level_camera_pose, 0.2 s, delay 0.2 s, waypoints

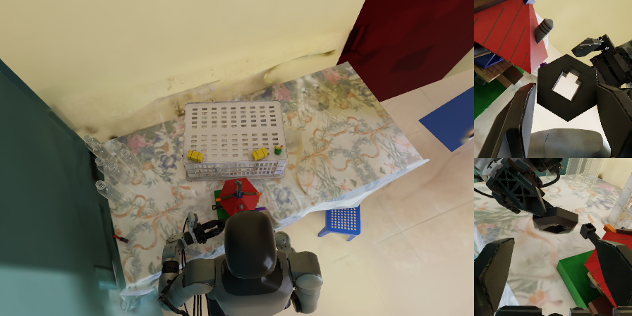R -3 1023 202, -93 23 28, 26 -11 96, 64. L -61 1036 214, 93 1 38, 28 -68 -67, 46. Camera 1163, 0 90 43, 100 0 0
R499756300407523528526489596064 L485759304593501538528432433046

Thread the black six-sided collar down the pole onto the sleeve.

L485759302593501538528431433000
